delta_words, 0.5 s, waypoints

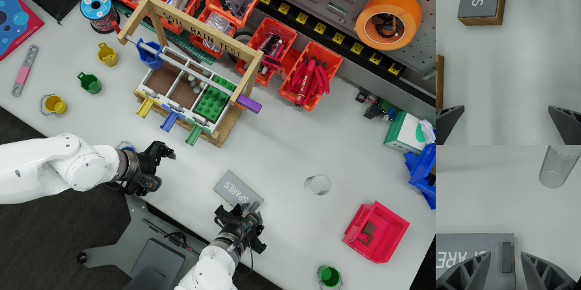R 91 847 -30, 42 77 47, 75 0 -67, 29. L -145 845 81, 41 91 1, -54 26 -80, 80. Camera 921, 0 98 18, 100 0 0

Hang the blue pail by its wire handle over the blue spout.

R left 1 up 4 away 3 tipaway 1 open 1 L left 117 up 11 away 63 tipnear 9 cw 5 tipleft 5 open 1
